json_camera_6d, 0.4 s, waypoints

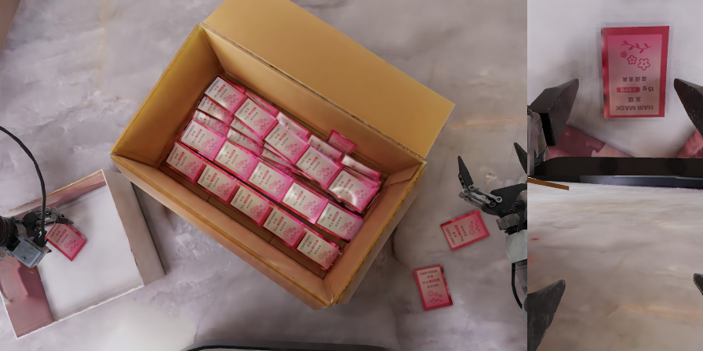R 412 -48 723, -19 -91 37, 97 -24 -7, 101. L -451 135 864, 23 20 95, -62 79 -2, 78. Camera 871, -8 -10 -99
{"right": {"position": [0.412, -0.048, 0.723], "rotation": [-0.151, -0.346, -0.926, 0.969, -0.236, -0.070], "gripper": 0.101}, "left": {"position": [-0.451, 0.135, 0.864], "rotation": [0.753, 0.582, -0.307, -0.616, 0.788, -0.016], "gripper": 0.078}}

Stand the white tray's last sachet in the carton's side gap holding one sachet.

{"right": {"position": [0.412, -0.048, 0.723], "rotation": [-0.151, -0.346, -0.926, 0.969, -0.236, -0.070], "gripper": 0.101}, "left": {"position": [-0.454, 0.140, 0.876], "rotation": [0.757, 0.577, -0.306, -0.612, 0.791, -0.023], "gripper": 0.079}}
